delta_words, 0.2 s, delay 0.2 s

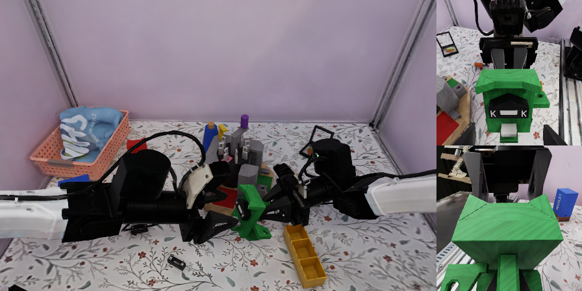R 79 494 365, -95 13 -29, -29 1 96, 14. L 13 457 343, 88 39 26, 28 -1 -96, 64. Camera 679, 0 65 76, 100 0 0

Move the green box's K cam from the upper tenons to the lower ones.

R tipaway 0 close 14 L right 16 down 6 away 7 tipright 1 open 4
